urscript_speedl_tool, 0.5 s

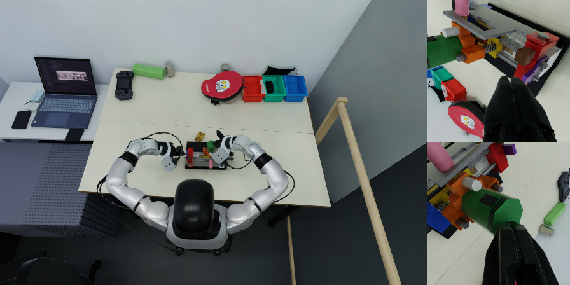R 23 913 486, -58 74 35, -63 -68 38, 0. L -114 954 459, 67 73 17, -71 69 -17, 0. Camera 1126, 2 88 48, 100 -2 0

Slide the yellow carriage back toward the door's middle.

speedl(in_tool([0.000, 0.001, 0.000, 0.00, 0.00, 0.01]), a=5) # right
rq_move(255) # right
speedl(in_tool([0.000, 0.000, 0.000, 0.00, 0.00, 0.00]), a=5) # left
rq_move(255) # left
